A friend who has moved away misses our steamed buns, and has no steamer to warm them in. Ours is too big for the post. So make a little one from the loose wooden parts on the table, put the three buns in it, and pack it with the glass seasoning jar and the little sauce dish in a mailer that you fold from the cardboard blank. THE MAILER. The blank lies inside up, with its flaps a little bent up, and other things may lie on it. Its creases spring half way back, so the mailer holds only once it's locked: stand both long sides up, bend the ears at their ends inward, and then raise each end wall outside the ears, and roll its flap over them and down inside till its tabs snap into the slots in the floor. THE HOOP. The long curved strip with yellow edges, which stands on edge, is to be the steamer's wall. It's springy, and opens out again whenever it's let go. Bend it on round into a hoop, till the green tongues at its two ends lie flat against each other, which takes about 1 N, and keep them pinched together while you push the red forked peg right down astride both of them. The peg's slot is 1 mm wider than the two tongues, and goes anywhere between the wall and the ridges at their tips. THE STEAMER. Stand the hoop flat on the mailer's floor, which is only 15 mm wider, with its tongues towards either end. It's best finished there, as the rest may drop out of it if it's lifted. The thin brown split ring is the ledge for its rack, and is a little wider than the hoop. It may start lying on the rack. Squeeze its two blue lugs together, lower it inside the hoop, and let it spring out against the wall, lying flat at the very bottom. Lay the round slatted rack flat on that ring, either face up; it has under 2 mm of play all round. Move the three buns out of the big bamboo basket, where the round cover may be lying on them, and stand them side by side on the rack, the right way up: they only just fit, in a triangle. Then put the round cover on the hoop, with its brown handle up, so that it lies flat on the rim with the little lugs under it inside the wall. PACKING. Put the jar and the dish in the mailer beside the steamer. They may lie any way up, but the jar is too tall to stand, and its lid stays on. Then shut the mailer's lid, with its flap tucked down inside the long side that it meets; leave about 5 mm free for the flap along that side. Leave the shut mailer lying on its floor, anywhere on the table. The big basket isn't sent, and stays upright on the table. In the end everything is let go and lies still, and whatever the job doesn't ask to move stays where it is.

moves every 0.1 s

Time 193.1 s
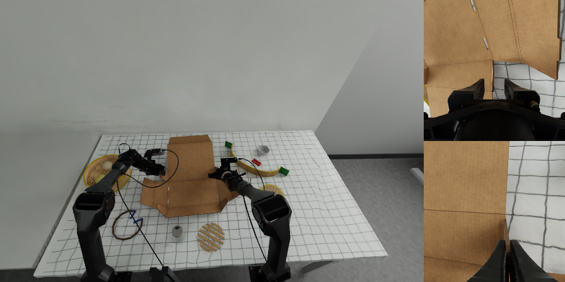C546 R511710397472562573596512526003 L436711387543588521410539520030

R501503497509498501498 L514496494497489519490
R500504500503498499498 L513497497497487515484
R500504500 L506497500499492509488
R500504500 L501498501500497503494
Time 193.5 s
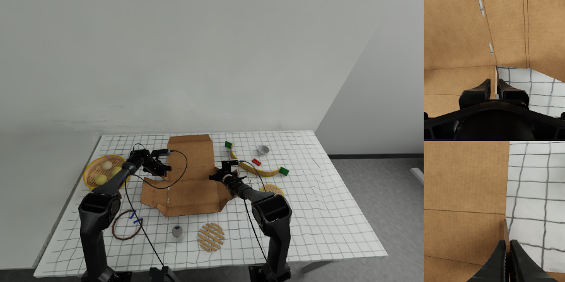C546 R511710397471558576595512527003 L439710385528594521404526511012

R500504500 L500498501
R500504501
R500504500
R501504500 L500498501500499501488
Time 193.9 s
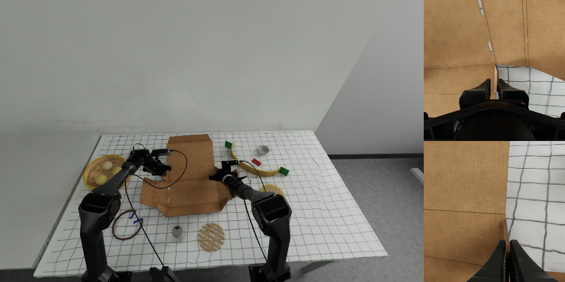C546 R511710397471557576595511528003 L439710385527594522404525510007

R501503500 L500499500500500501488
R501503499
R501503499
R501503499
R501503499
R501503500
R501503500
R501502499
R501502499
R501503499
R501502499
R501502500
R500502499
R500502499
R500502499
R502501500499500500520
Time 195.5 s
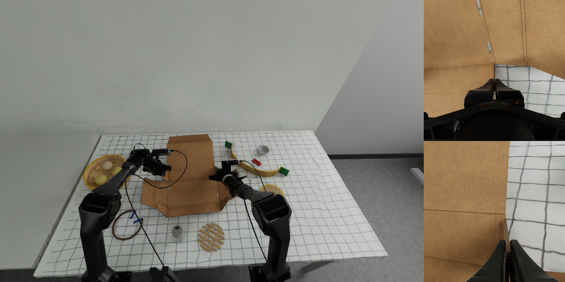C546 R511711397471558576595510529006 L439710385526594521404524511003

R503501500499500500520
R504498501500501501535
R503489504503502504523
R502468492504502505511
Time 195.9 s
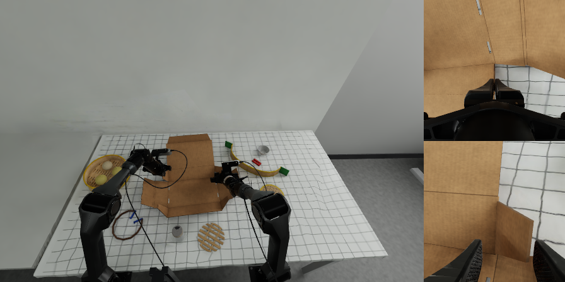C546 R513714396472562573595506531043 L439710385526594521404524510003

R502450479504501504500
R494443459503492496500
R484445444503483489500
R475464432499473480500
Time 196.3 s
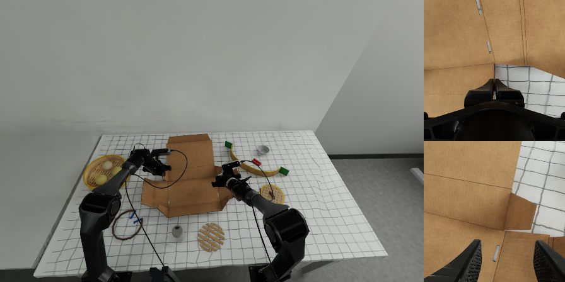C546 R514702382470565570590495543043 L439710385526594521404524510003

R472480427496467474500
R474498433494466470500
R476509441494468470500
R482512456497475472500
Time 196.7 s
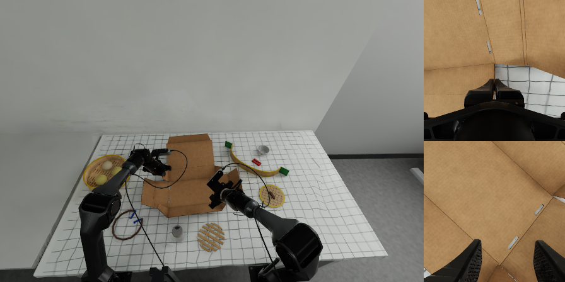C546 R507703361474582551557471576043 L439710385526594521404525510003

R486510468501479475500
R488507477506483478500
R487508480508484480500
R487508481510484481500
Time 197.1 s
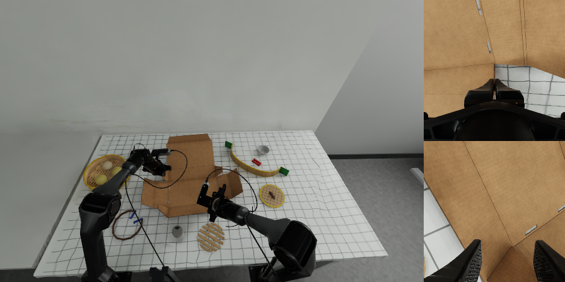C546 R505708352488586550523453585043 L439710385526594521404525510003

R488509482511483482500
R489509481513481482500
R491510481514480482500
R492504487510488490500
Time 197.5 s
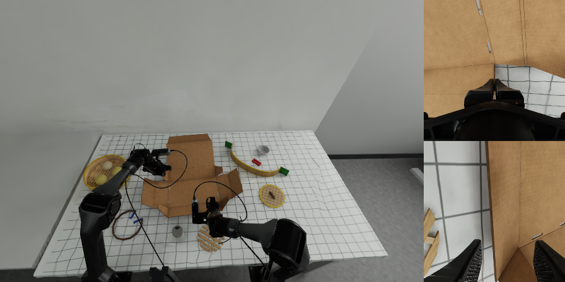C546 R503712347496580559486441579043 L439710385526594521404525510003

R493499494505496499500
R493495498502502505500
R494495498501503506500
R495495498500503506500
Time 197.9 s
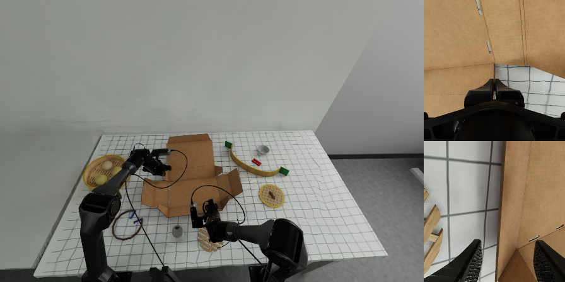C546 R503712346497579562481439577043 L439710385526594521404525510003

R495495498500503506500
R495495498500503505500
R495496498500502505500
R496496499500501503500
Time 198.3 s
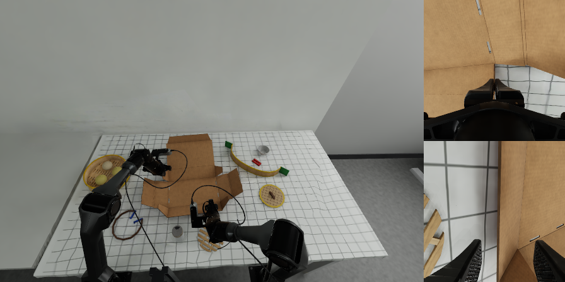C546 R502711346496578562485438577043 L439710385526594521404525510003

R497498500
R498499500
R498499500
R498499500
R498499500
R498499500
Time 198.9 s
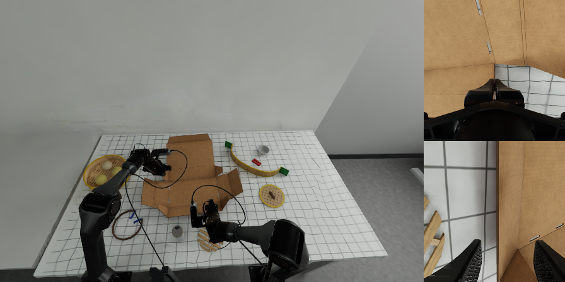C546 R502711346495578562486438577043 L439710385526594521404525510003

hold
hold
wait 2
R500506506
R500513511
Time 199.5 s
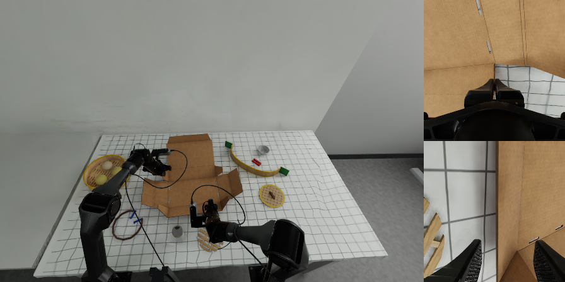C546 R501712346494578562486438577043 L439710385526594521404525510003

R500518515500499500500
R501521518
R502515513
R503509507
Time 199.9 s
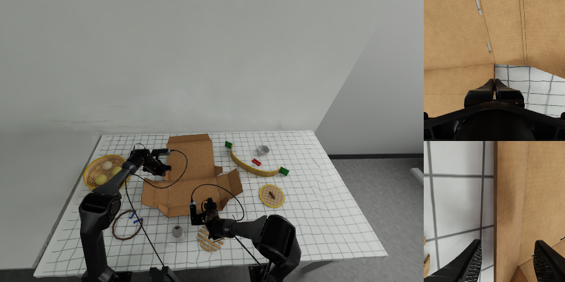C546 R501716350493579562485438577043 L439710385526594521404525510003

R502501509499500499500
R502497514
R500493517495500499478
R499491517492499499478
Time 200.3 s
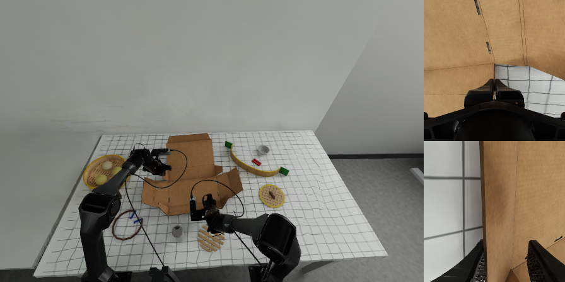C546 R500714354492580560485440579028 L439709386526594523404525510003

R499495510493499499478
R501500504495500499488 L501501497
R502503500497501500484 L501501496
R503504500498501500488 L501501497
